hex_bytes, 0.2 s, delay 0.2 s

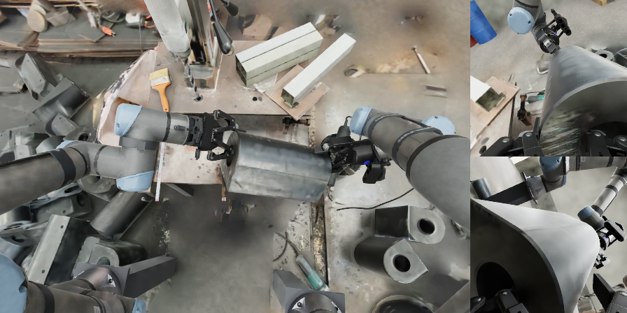R 200 706 213, -99 4 -13, -8 -93 36, 82. L -16 644 256, 83 56 5, -16 32 -93, 48. Camera 893, -5 95 31, 100 5 0

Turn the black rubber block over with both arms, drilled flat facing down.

7EB80083180080080010F7BF7F57D37DE7E4767EA2
